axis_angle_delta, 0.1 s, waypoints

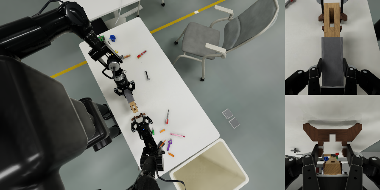R 271 -95 59, 4 76 -65, -100 5 0, 52. L 278 64 87, 0 -51 -86, -100 5 -3, 47. Camera 280 -142 846, 11 21 -97, 89 -46 0

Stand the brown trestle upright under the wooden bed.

right position: 0.0 0.3 0.2; rotation: 0.89 -0.02 0.46 0.4; gripper: 4.0
left position: 0.1 0.1 0.0; rotation: 0.69 0.72 0.03 0.6; gripper: 3.5
